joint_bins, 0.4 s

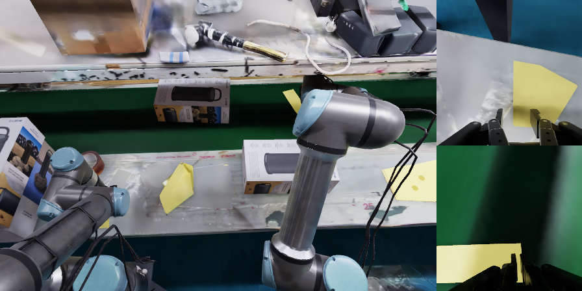R joints 75 -48 83 -130 -99 -123, 732 -402 14, 5 -16 -99, -95 -32 0, 9. L joints 87 -102 149 -137 -90 -16, 280 429 34, 0 0 -100, -23 97 0, 44. Camera -96 10 972, 56 0 -83, 0 -100 0

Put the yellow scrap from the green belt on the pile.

128 125 130 129 128 128 0 128 128 128 128 128 128 129
